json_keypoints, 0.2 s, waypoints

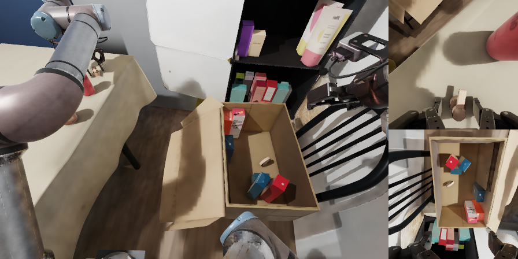R 370 -314 229, 45 1 -89, 2 100 2, 88. L 776 480 18, -1 0 -100, -62 78 0, 53. Camera 72 -12 559, 57 3 -82, 2 -100 -2
{"right": {"points": [316.6, -314.8, 335.9, 369.2, -367.9, 227.7, 371.8, -260.4, 229.7]}, "left": {"points": [776.5, 480.2, 137.7, 753.2, 508.5, 17.8, 798.5, 451.8, 17.6]}}

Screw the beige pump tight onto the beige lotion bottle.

{"right": {"points": [316.6, -314.8, 336.0, 369.2, -367.9, 227.8, 371.8, -260.4, 229.7]}, "left": {"points": [775.5, 479.7, 135.9, 752.5, 507.9, 16.0, 797.5, 451.4, 15.9]}}
